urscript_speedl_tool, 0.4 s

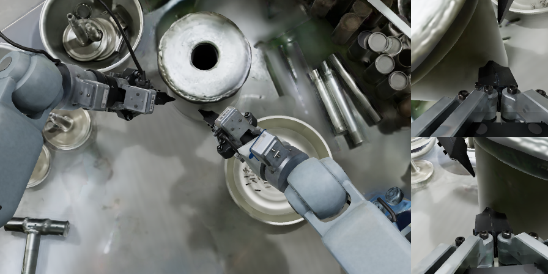R -7 1027 206, -62 58 53, 64 -3 77, 0. L -66 1022 231, 70 71 8, -19 29 -94, 0. Camera 1160, 0 99 15, 100 0 0

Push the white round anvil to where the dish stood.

speedl(in_tool([0.021, 0.041, -0.001, -0.08, 0.04, -0.01]), a=5) # right
rq_move(255) # right
speedl(in_tool([0.036, -0.051, 0.006, 0.07, 0.04, 0.03]), a=5) # left
rq_move(254) # left
